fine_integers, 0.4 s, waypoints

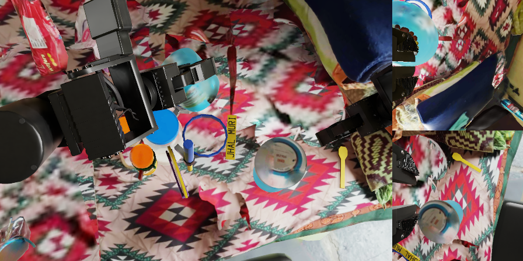R 322 -306 231, 11 9 -99, -19 98 7, 31. L 455 -69 344, 49 -60 -63, -29 -80 54, 6. Camera 158 6 865, 34 -8 -94, -23 -97 0
32169,-30633,23106,-2879,30021,1199,3124,45536,-6922,34440,23775,-1505,7610,633

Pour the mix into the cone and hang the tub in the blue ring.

31823,-32092,20606,-1629,30380,643,3164,46965,-8700,34640,23949,-189,7512,0
